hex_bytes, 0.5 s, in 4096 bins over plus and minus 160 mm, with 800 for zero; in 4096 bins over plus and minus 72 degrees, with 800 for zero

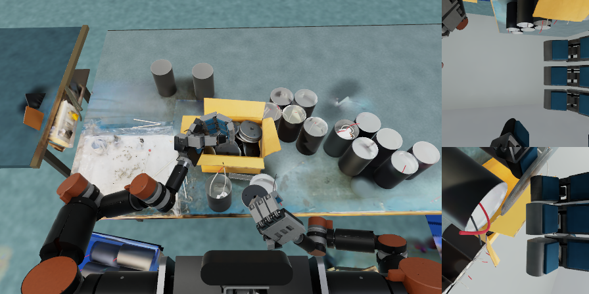R 109 1023 335, -22 38 90, 15 92 -35, 0, tips -99 -74 130, -82 -84 114, -51 -88 92, -26 -103 87. L 5 809 487, 94 -19 -29, 35 48 81, 34, tips -100 66 135, -97 112 134, -70 127 131, -42 138 125. Camera 1232, -2 88 48, 100 2 0

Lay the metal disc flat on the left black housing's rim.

32378EAA08697977B4FFF800800800800800800800800800800800800800800800800800800C06800800800800800800800800800800800800
